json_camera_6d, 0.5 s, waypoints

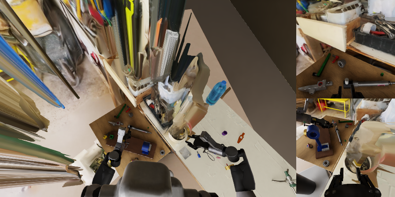R 254 256 1072, -72 -13 68, 53 -73 42, 32. L -150 222 1229, 18 -51 84, 97 25 -6, 24. Camera 1202, 1 -47 -88
{"right": {"position": [0.254, 0.256, 1.072], "rotation": [-0.445, -0.668, -0.596, 0.531, -0.733, 0.425], "gripper": 0.032}, "left": {"position": [-0.150, 0.222, 1.229], "rotation": [0.179, -0.823, -0.540, 0.967, 0.250, -0.060], "gripper": 0.024}}

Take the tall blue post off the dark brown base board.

{"right": {"position": [0.226, 0.267, 1.083], "rotation": [-0.466, -0.635, -0.616, 0.447, -0.770, 0.455], "gripper": 0.031}, "left": {"position": [-0.150, 0.222, 1.229], "rotation": [0.179, -0.823, -0.540, 0.967, 0.249, -0.059], "gripper": 0.023}}
